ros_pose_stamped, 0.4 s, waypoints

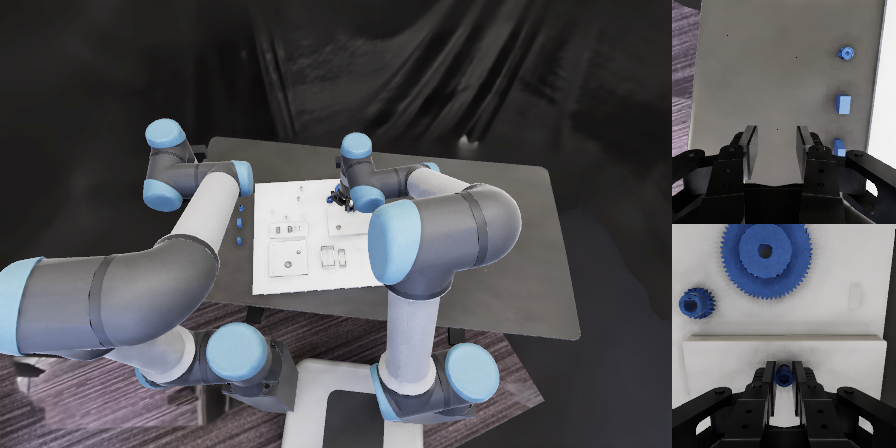R 488 28 43, -1 0 -100, 17 -99 0, 12. L 399 447 143, 0 0 -100, 17 -99 0, 28. Camera -151 37 1080, 48 3 -87, 8 -100 1
right_pose: {position: {x: 0.4885, y: 0.0285, z: 0.0434}, orientation: {x: 0.996, y: 0.084, z: -0.003, w: 0.001}}
right_gripper: {position: 0.0117}
left_pose: {position: {x: 0.3990, y: 0.4474, z: 0.1432}, orientation: {x: -0.996, y: -0.085, z: -0.002, w: 0.000}}
left_gripper: {position: 0.0282}

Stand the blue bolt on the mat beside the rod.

right_pose: {position: {x: 0.4884, y: 0.0286, z: 0.0729}, orientation: {x: 0.996, y: 0.084, z: -0.002, w: 0.000}}
right_gripper: {position: 0.0003}
left_pose: {position: {x: 0.3991, y: 0.4474, z: 0.1433}, orientation: {x: -0.996, y: -0.085, z: -0.002, w: 0.001}}
left_gripper: {position: 0.0284}
